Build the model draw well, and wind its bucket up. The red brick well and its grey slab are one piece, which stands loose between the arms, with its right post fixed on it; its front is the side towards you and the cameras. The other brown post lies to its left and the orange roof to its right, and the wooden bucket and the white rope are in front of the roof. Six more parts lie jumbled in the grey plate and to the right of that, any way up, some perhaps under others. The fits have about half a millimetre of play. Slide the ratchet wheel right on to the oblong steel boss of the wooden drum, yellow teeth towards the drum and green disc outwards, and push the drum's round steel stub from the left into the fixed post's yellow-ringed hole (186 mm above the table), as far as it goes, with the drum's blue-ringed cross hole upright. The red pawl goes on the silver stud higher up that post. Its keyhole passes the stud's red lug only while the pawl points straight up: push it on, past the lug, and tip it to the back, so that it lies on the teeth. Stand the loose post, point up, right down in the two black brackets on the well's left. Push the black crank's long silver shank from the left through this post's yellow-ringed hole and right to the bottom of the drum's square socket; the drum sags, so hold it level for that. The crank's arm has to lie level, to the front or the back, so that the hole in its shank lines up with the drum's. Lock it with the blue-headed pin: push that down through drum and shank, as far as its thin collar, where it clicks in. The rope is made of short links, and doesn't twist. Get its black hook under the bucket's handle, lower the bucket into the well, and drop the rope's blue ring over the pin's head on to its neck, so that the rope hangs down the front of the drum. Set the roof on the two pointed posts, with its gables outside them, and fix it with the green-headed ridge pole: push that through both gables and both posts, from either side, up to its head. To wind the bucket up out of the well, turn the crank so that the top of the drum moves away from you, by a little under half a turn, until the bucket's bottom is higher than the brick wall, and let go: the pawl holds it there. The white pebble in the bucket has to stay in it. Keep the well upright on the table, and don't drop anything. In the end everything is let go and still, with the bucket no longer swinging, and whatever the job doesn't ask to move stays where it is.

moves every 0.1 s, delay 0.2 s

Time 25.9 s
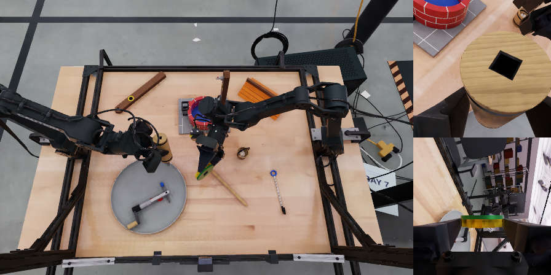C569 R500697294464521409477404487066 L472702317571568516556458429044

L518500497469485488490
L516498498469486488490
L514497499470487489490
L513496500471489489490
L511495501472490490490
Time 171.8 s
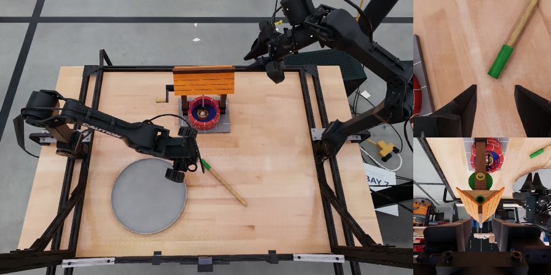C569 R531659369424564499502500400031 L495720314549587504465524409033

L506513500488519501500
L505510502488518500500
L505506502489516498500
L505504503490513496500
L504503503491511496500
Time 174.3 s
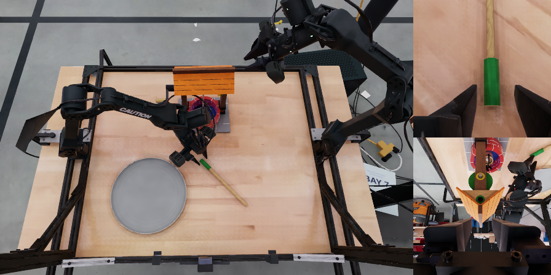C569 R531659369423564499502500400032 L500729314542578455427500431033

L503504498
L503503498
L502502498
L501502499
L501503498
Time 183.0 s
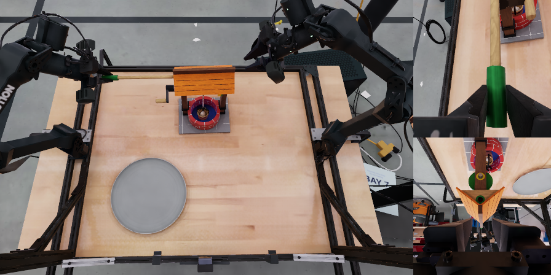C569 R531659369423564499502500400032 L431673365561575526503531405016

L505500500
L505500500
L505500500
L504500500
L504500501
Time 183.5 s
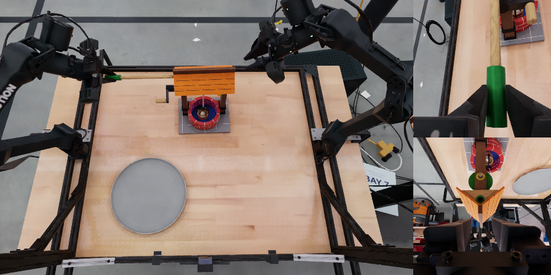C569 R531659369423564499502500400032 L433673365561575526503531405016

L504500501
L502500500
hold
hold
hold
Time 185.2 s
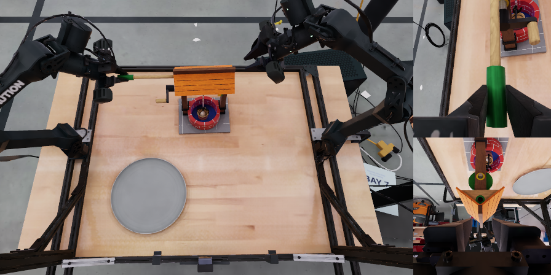C569 R531659369424564499502500400032 L444673366561575526503531405016

L512500501
L509500500
L509500500
L511500500
L509499501
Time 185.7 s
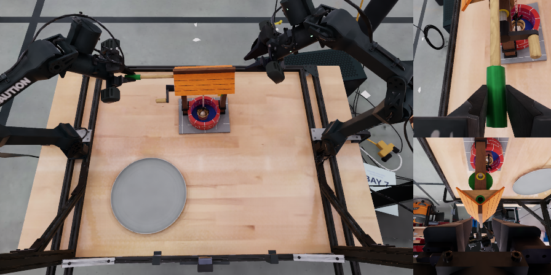C569 R531659369424564499502500400032 L448673366562575525503530405016

L509499500
L512499500
L509499500
L509500501
L513500501
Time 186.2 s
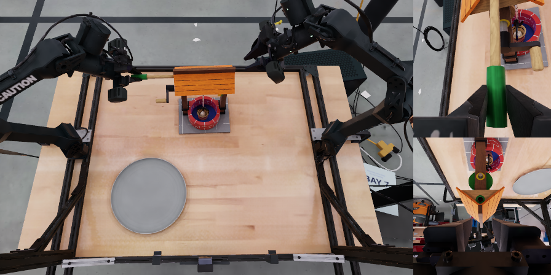C569 R531659369424564499502500400032 L453673366561575525503530405016

L510500500
L509500500
L512499500
L509499500
L509500501
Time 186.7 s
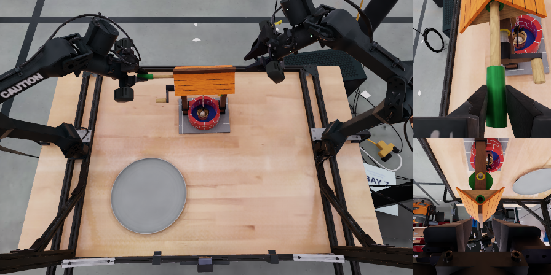C569 R531659369423564499502500400032 L459673366561575526502531405016

L512500501500499499490
L509500500
L508499500
L510499501
L510500500
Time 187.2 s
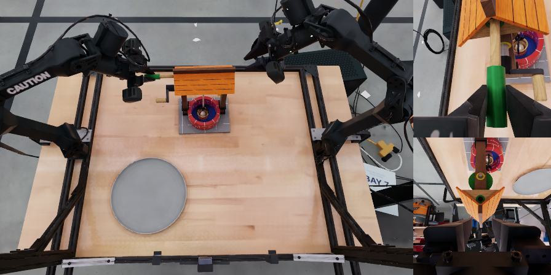C569 R531659369423564499502500400032 L463673366562574526504530405016

L509500501
L509500500
L509499501
L506499500
L506499500
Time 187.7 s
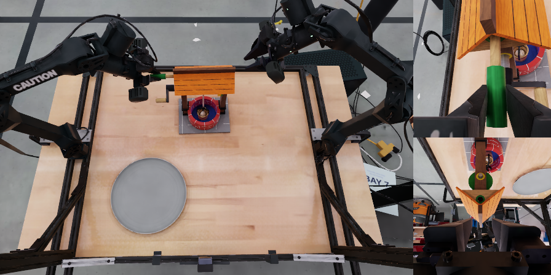C569 R531659369423564499502500400032 L467673367562574526503530405016

L506499500
L506500500
L506500500
L505500501
L503500501
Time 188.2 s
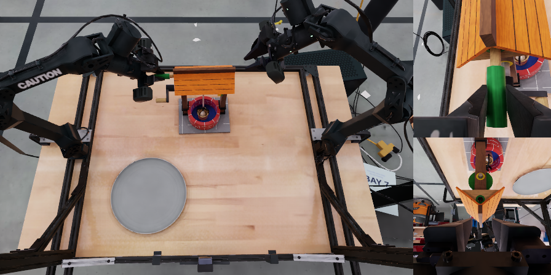C569 R531659369423564499502500400032 L470673367561575526504530405016

L503500500
L504500500
L505499500
L505499501
L505500501
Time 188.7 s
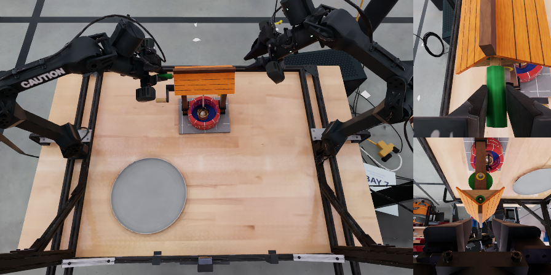C569 R531659369423564499502500400032 L473673367561575526503530405016

L505500500
L503500500
L503499500
L504500500
L504500500
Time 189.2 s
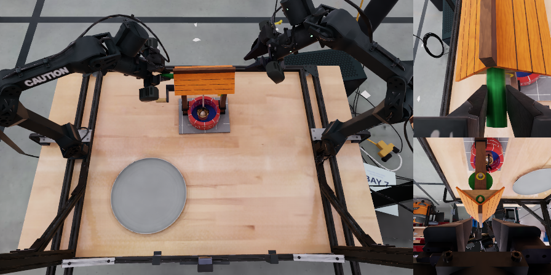C569 R531659369423564499502500400032 L475673367561575526503530405016

L502500500
hold
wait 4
L500500500500500500521
L500500500500500500521
L500499500500500500517
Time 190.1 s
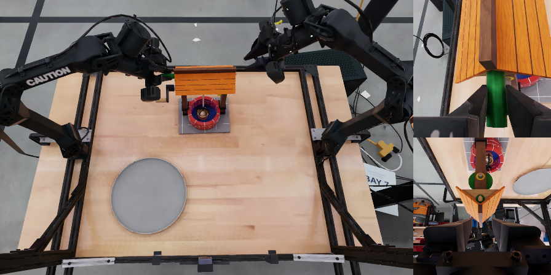C569 R531659369423564499502500400032 L476673367561575526504530405017

hold
hold
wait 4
L496498500499500497500
L487492499495500489500
L476488496492500481500
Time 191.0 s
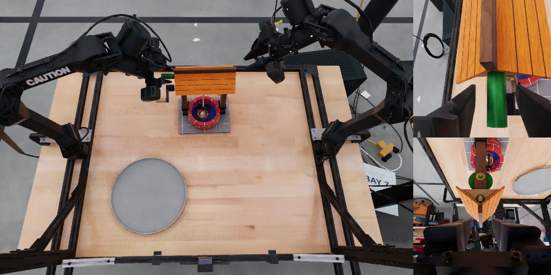C569 R531659369423564499502500400032 L475673367562574526504530405035

L470486492491501477500
L471489489493502479500
L480493491496502486500
L492497495498501494500
hold
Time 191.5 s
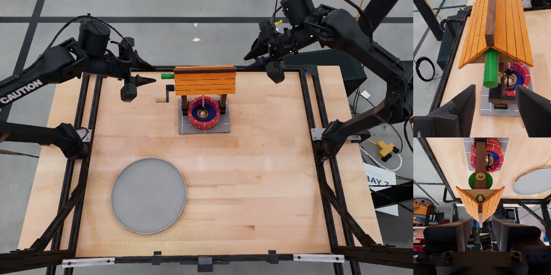C569 R531659369423564499502500400032 L464667364582554518510517402035

hold
hold
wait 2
L499506498499501500500
L498521493496502499500
L495536486493504499500
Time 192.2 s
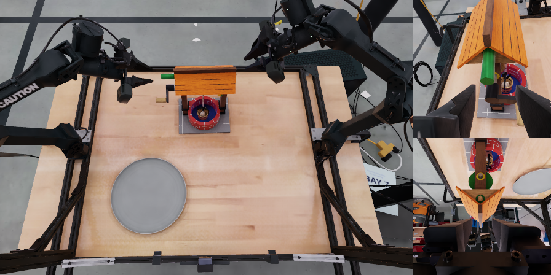C569 R531659369424564499502500400032 L463667363584551517511515402035

L492545482491505499500
L491542481491505498500
L493530487494503499500
L498513494497502499500
L500502498
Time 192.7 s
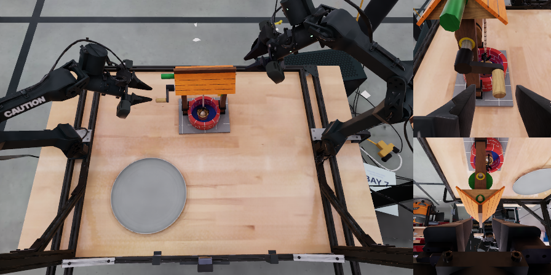C569 R531659369424564499502500400032 L460684356586551506505503400035

hold
hold
hold
L502501500
L503502500
L505505500
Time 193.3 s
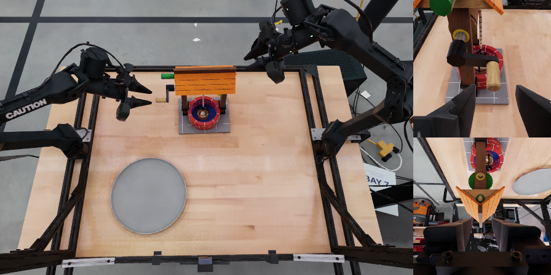C569 R531659369424564499502500400032 L459686355586550504504501400035

L507505500
L507505500
L504503500
L504503500
L505504500
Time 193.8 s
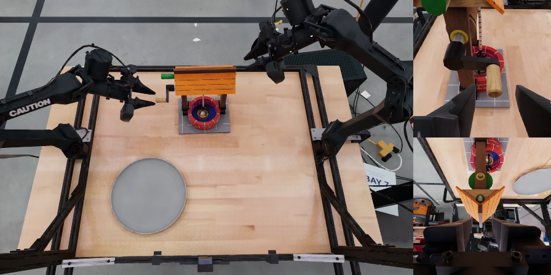C569 R531659369424564499502500400032 L462688355586550504503502400035

L505503500
L504503501
L504503500
L503502499
L503502499
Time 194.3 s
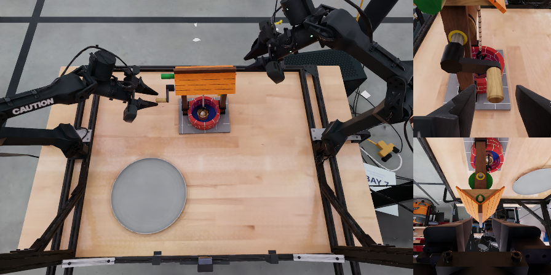C569 R531659369423564499502500400032 L464689355586550504503502400035

L504503500
L504503501
L504503500
L504503500
L504503500
